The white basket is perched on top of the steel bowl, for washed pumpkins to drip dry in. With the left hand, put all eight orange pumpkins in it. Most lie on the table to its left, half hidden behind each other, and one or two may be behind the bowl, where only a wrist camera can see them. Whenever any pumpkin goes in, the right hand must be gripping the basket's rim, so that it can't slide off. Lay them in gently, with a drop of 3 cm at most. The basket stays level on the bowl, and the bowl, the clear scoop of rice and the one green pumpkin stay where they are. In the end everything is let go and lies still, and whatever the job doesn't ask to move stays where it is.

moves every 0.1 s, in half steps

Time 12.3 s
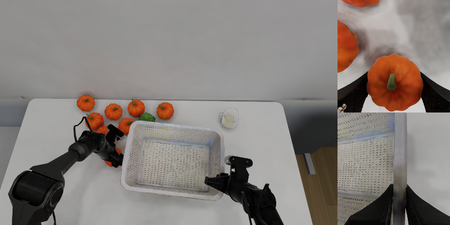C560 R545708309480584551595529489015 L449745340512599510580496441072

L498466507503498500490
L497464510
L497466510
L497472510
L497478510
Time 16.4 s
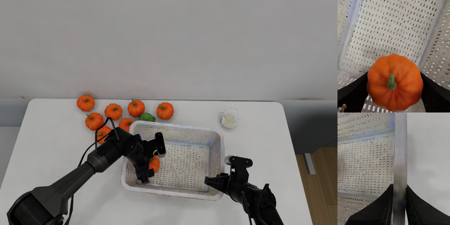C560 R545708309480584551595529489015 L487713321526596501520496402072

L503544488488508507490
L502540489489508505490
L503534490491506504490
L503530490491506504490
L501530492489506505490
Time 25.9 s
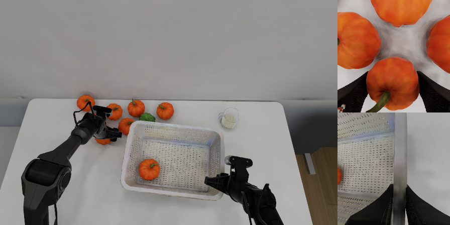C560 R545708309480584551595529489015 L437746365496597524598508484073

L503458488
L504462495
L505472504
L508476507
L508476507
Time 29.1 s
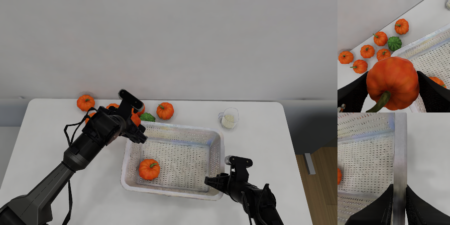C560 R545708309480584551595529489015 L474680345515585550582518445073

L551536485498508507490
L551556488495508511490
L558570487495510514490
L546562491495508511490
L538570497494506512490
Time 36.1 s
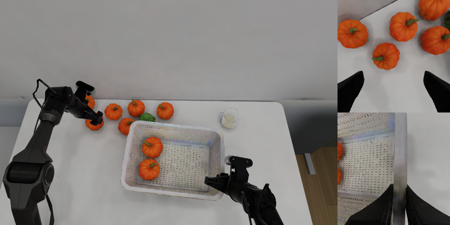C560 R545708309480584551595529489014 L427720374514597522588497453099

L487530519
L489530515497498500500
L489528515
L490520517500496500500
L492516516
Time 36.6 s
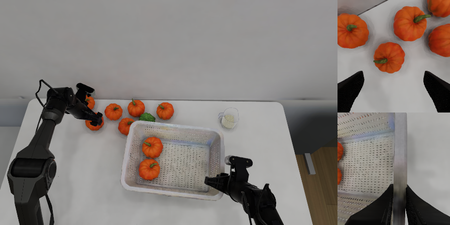C560 R545708309480584551595529489014 L425727375514597519589496454099

L493512515
L492512513501498502500
L492512516
L492512516
L491508512
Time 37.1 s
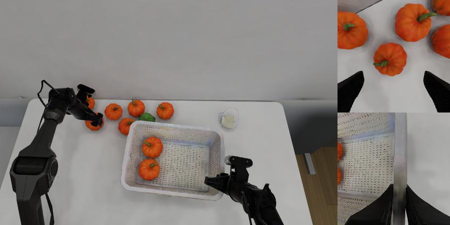C560 R545708309480584551595529489014 L425730376514598517589495455099

L491502512
L492498513
L494498512
L494498512
L494496512
L494496509
L496498505
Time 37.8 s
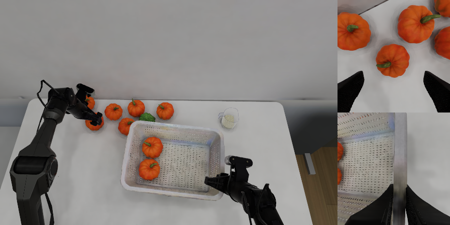C560 R545708309480584551595529489014 L424730377513597519589496455099

hold
hold
hold
hold
L504530505496500501500
L505560511494500502500
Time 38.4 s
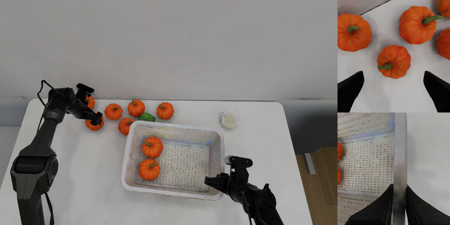C560 R545708309480584551595529489014 L424732378513597518589497455099

L507564510494502502500
L507566510494502502500
L510556510494502502500
L511550512
L513540508
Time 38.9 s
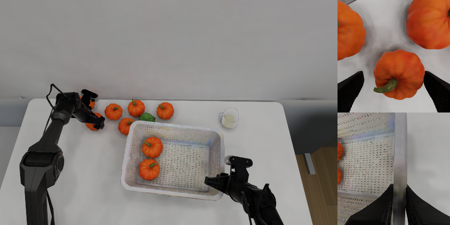C560 R545708309480584551595529489014 L423745380512598514589496455099

L514524505
L512508503
L511498502500502500460
L511498502500502500460
L510498500500502500460
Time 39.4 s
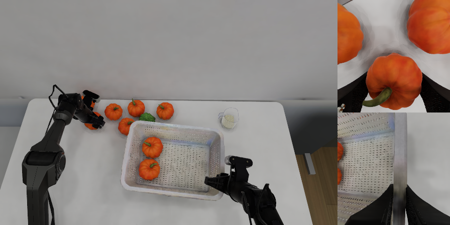C560 R545708309480584551595529489014 L424747381512598514589496455073

L508500497498500501460
L505500496498500501460
L502500496497500500460
L500500497497500500460
L502474496499500498490
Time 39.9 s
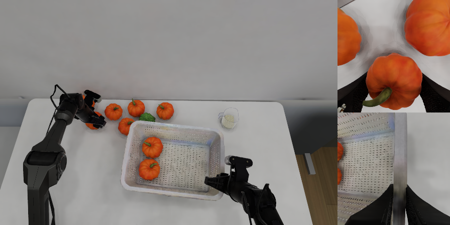C560 R545708309480584551595529489014 L425747381511598514589496454072

L501448494500500497490
L499454496
L500460500
L500474503
L500482503
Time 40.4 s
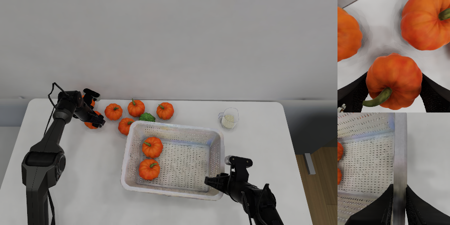C560 R545708309480584551595529489014 L425743380511599513589496454072

L500484503
L500484503
L501486504
L501490502
L500496500
hold
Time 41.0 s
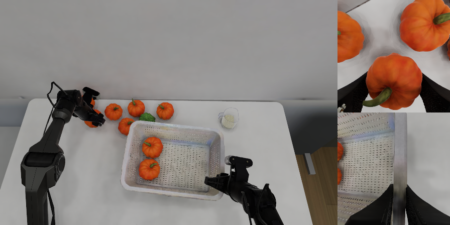C560 R545708309480584551595529489014 L425741380512598514589496454072

hold
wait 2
L504464495506500498490
L507428490511502495490
L522394479516506491490
L531378472517508490490
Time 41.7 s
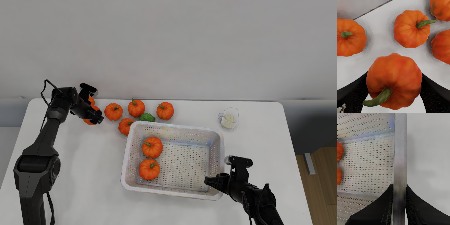C560 R545708309480584551595529489014 L427728378516597520588495453072

L548384457516510491490
L561392448514512492490
L580406436511516492490
L591416431508518491490
L584436436505516494490
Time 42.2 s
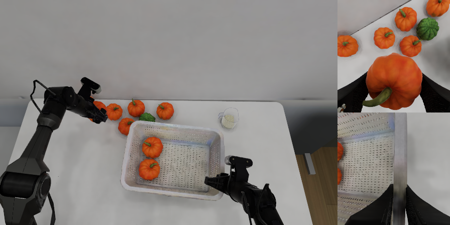C560 R545708309480584551595529489014 L440705368524593529584495445072

L576452442504514495490
L567464446502512496490
L548480460499508496490
L549484459499508496490
L556482454499508496490
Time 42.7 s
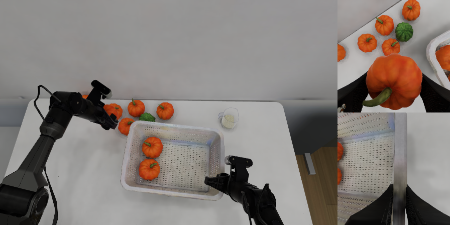C560 R545708309480584551595529489014 L452696358529591529579495439072

L567480449500510497490
L553484461500508497490
L554488458499510498490
L558492455499510498490
L567492446499512498490
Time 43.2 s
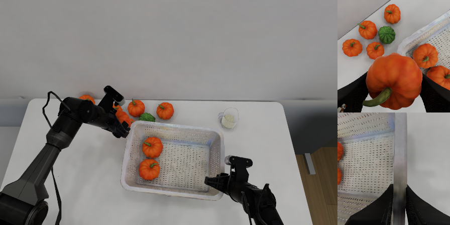C560 R545708309480584551595529489014 L464691349533590528574493433072

L551494458499508498490
L550498461497508500490
L555502457497510500490
L567504449497512500490
L551504458498510501490
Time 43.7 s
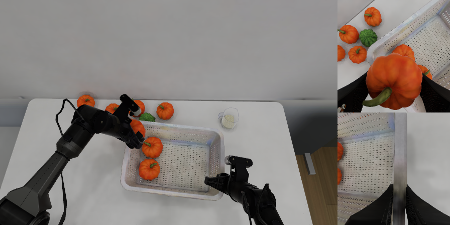C560 R545708309480584551595529489014 L477690340537590524568491427072

L550508461497508502490
L555512457497510502490
L565516450495512504490
L550516463497510502490
L551524465496508505490
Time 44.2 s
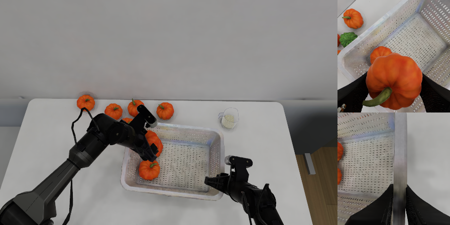C560 R545708309480584551595529489014 L488690330539590519562489423072

L556534464495510506490
L565542457492512506490
L552536469494508505490
L550542473492508506490
L550552473492508506490
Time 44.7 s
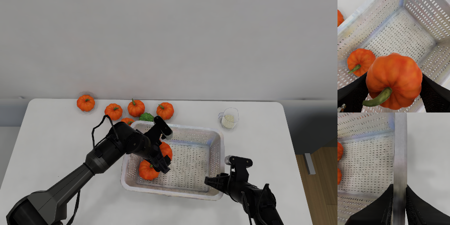C560 R545708309480584551595529489014 L498696322538592512557487419072

L556564469492510509490
L544554475493508508490
L538562484493508508490
L533568491493508508490
L531570492490508507490
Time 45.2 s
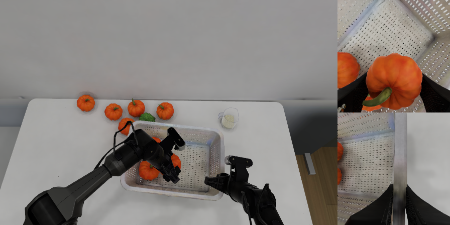C560 R545708309480584551595529489014 L505707317532595503554484417072

L528566491492508506490
L524554495494508505490
L516546498495506504490
L513538501497506502490
L511534502497506502490
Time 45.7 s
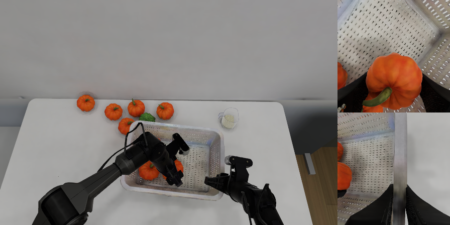C560 R545708309480584551595529489014 L507716316528596496552482416072

L511532502
L510530503497504502490
L510530503
L508530504497504502490
L507526502
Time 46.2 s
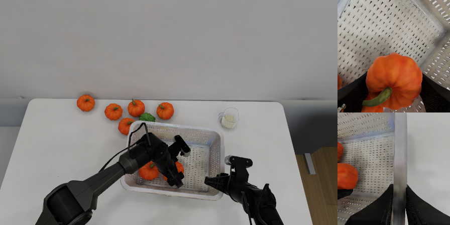C560 R545708309480584551595529489014 L507720315527596494550480416072

L505520504
L505514504
L505512504
L505512504
L505512504
L502510503
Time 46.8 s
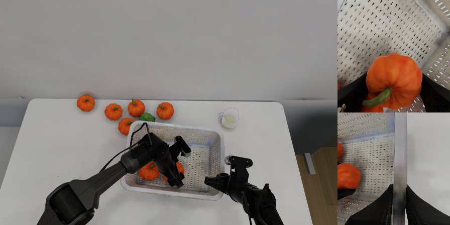C560 R545708309480584551595529489014 L508722315526596493550480416072

L502506503
L502502503
hold
hold
L500500500500500500514
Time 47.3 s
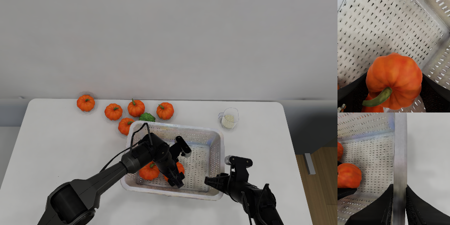C560 R545708309480584551595529489014 L508722316526596493550480415073

L500500500500500500511
L500500500500500500508
hold
hold
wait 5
L491472504506494495500
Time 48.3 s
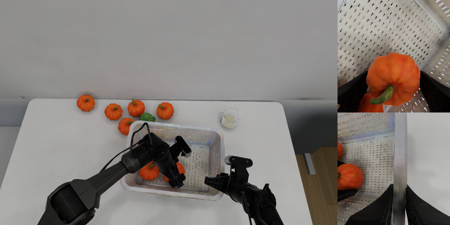C560 R545708309480584551595529489014 L508722316527596493550480415082

L480442510511490492500
L459410522516484488500
L443392537521480487500
L424394556520476490512
L413404567520472493512
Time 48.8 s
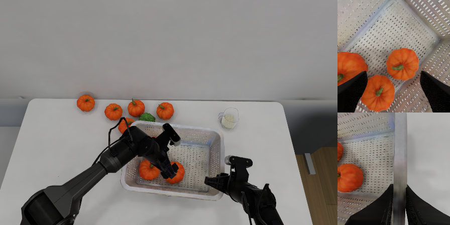C560 R545708309480584551595529489014 L500704323536593508556485419090

L415430563515474497510
L420450556510478500505
L426462552508482501500
L446474535504488502500
L448474538506488501500
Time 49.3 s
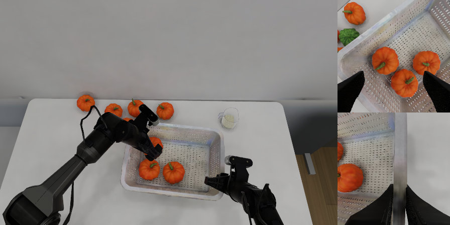C560 R545708309480584551595529489014 L487696335536591519567489427097

L442474545506486501500
L435474553508484501500
L447480539507488502500
L448486541505488504500
L442490550505488504500
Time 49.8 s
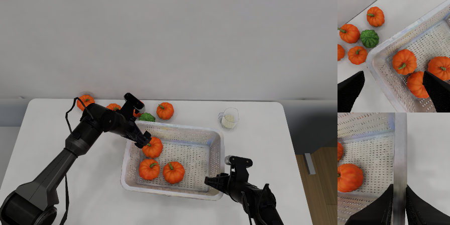C560 R545708309480584551595529489014 L477692345534590526574491433097

L435494557505486504500
L448502543502488503500
L449512542501488504500
L448516551501486504500
L442518560501484504500
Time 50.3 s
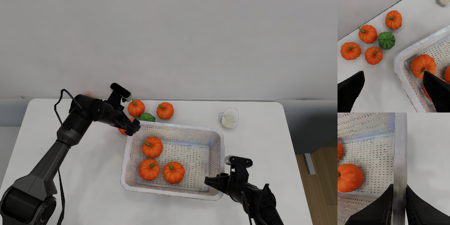C560 R545708309480584551595529489014 L467693355531590531580493440097

L453514547501488504500
L453520547499488506500
L453528552499486506500
L448536558498484507500
L458530544498488507500
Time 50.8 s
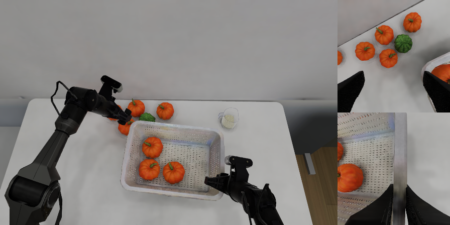C560 R545708309480584551595529489014 L458698367526591533585495448097

L462540540498486507500
L467550539495486506500
L466562548493482508500
L472546536495486506500
L483554527495486506500
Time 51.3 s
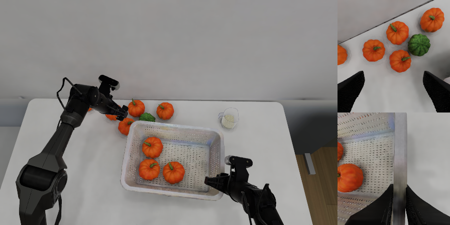C560 R545708309480584551595529489014 L453709374520593531589496455097

L494562522493488508500
L500570520493488508500
L499558516493490508500
L509548506495492506500
L517536500495494506500
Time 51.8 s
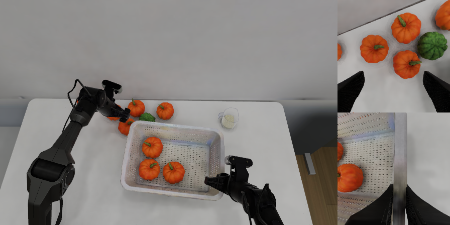C560 R545708309480584551595529489014 L452722377514595527592498461097

L519532496496496505500
L518528494496496505500
L514524495496496505500
L509522496496496505500
L508518497496498505500
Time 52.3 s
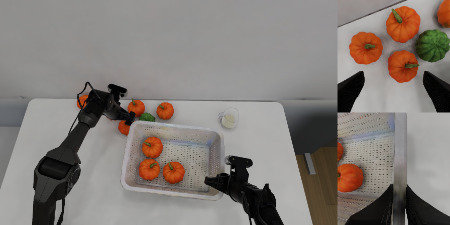C560 R545708309480584551595529489014 L456727376512596524593498462097

L508516497
L506514495498498504500
L507516492496496505500
L505512494
L502508496
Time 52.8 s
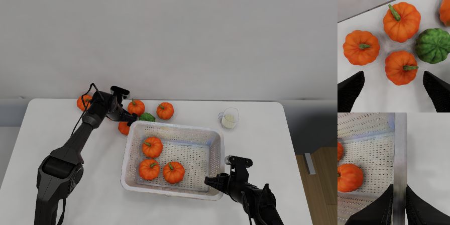C560 R545708309480584551595529489014 L457730376510597523593499463097

hold
hold
hold
hold
hold
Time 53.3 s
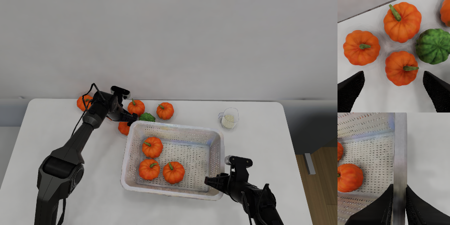C560 R545708309480584551595529489014 L457730376509597523593500464097

L500500497
hold
hold
hold
hold
L506530495503504500500
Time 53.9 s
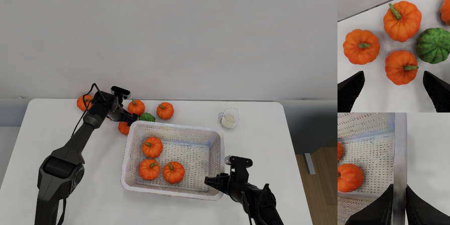C560 R545708309480584551595529489014 L457731375509597523593500464097

L514558492504508502500
L515560494506510501500
L516558498508512501500
L514558502508512501500
L512556503508510501500
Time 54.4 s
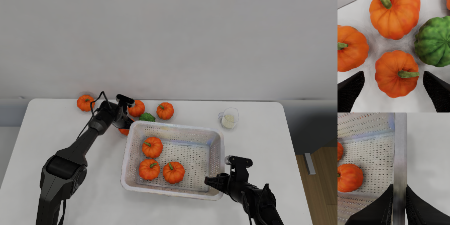C560 R545708309480584551595529489014 L460742374509596525591502459097

L508548501506510501500
L504528502506506501500
L501514502
L501506502503504500460
L501504502502504499460
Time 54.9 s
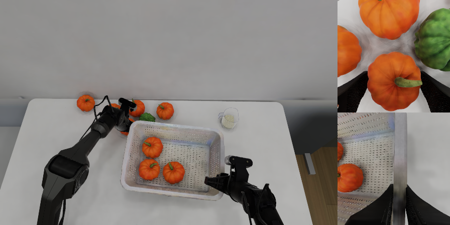C560 R545708309480584551595529489014 L461747374509596527590503457078

L500502500500502500460
L500504500500502500460
L500502500500502500460
L500502500500502500460
hold
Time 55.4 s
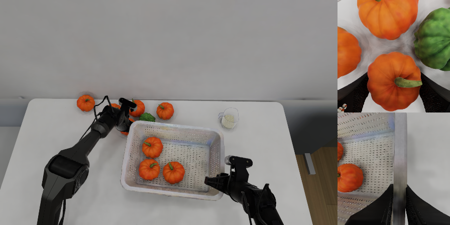C560 R545708309480584551595529489014 L461747374509596527590504456071

L494476499
L490450500
L490454500
L494458502
L498466507
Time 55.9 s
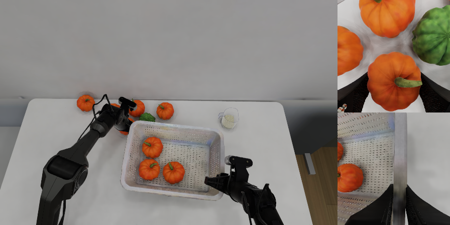C560 R545708309480584551595529489014 L460744373509596525589504454071

L496474505
L496474505
L496476505
L499480506
L500486503
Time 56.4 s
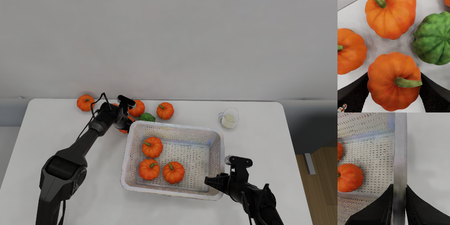C560 R545708309480584551595529489014 L460741374509596526589504455071

L500494500
hold
hold
hold
L483470507504500495490
L466440518506502488490
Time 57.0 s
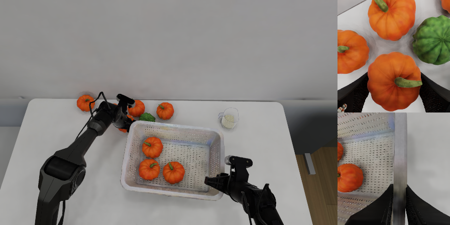C560 R545708309480584551595529489014 L459738375511596527589502455071

L456404518509504486490
L455384516511506485490
L475370503514508485490
L494364492517510485490
L515368477516512488490
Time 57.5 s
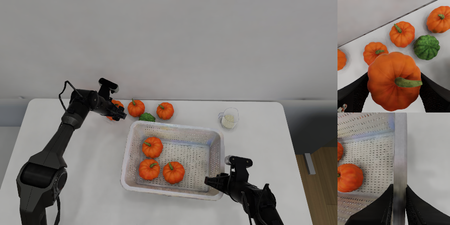C560 R545708309480584551595529489014 L452713377522591535588497452071

L532372466516512491490
L548382455515512494490
L564388445514512495490
L581402435512512496490
L588412431510510497490
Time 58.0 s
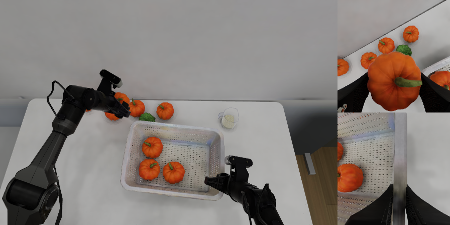C560 R545708309480584551595529489014 L463688367530585542583498444071

L583436437507508500490
L575456443506506501490
L567468449504504502490
L547482466
L550490466502502503490
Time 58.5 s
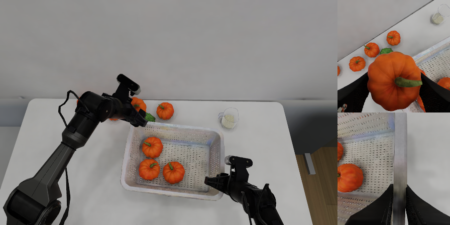C560 R545708309480584551595529489014 L477679356532584543580500440071

L556496461
L570500454502504503490
L551500465
L551514468501502504490
L555526467499502506490
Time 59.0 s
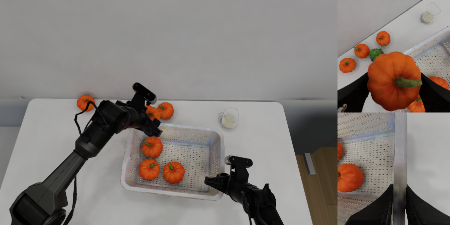C560 R545708309480584551595529489014 L488679348532584543578502438071

L565536460499504506490
L550536471499504506490
L548556477496502508490
L549570482496502508490
L556582479495504511490
